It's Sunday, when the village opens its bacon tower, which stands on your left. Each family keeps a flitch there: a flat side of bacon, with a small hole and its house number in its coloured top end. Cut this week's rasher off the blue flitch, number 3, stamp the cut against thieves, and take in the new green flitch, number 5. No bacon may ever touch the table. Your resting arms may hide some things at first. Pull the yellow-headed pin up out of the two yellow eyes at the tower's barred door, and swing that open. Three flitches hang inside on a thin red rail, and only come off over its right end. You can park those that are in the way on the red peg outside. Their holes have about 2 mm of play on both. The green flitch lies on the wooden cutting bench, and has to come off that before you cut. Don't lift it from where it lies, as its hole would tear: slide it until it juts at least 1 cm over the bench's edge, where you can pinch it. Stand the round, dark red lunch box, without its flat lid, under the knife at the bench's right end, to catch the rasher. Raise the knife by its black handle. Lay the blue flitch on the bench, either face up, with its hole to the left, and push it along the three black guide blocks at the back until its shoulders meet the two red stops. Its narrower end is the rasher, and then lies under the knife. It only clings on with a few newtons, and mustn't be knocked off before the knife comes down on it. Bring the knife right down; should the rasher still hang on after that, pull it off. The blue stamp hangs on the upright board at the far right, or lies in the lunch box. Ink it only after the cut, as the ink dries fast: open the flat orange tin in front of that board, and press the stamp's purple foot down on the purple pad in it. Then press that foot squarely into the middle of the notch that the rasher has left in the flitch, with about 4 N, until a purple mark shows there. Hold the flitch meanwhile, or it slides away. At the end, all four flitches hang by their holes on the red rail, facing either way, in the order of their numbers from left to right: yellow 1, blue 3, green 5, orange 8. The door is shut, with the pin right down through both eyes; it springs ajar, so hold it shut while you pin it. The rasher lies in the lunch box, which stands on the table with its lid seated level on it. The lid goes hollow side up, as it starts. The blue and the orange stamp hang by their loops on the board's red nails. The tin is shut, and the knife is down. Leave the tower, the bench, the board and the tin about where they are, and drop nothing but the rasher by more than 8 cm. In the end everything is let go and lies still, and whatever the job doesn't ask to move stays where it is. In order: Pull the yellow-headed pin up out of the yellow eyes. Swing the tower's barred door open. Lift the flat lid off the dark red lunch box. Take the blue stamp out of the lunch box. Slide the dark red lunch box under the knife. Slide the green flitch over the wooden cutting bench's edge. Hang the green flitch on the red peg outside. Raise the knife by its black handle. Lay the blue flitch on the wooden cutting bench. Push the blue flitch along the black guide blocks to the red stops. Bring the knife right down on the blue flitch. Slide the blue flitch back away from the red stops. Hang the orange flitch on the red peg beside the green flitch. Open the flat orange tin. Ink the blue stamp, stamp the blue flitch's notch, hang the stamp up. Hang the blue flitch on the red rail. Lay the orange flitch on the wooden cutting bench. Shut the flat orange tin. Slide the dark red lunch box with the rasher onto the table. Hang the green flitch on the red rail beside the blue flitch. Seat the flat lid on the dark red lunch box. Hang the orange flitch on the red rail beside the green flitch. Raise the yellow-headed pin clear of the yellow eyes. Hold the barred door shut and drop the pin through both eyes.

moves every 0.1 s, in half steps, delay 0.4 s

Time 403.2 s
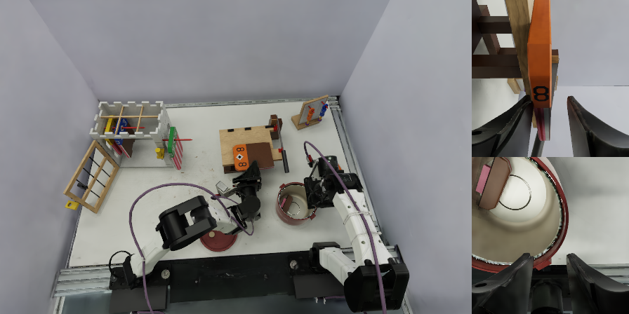C561 R566725321499596528600500503033 L515713363484498599495400497034

R489454579542504507500 L437490448495504546500
R489462571538506506500 L416474465495502548500
R490476557530504506500 L423474477497502542500
R491484546522504505500 L419484483495502546500
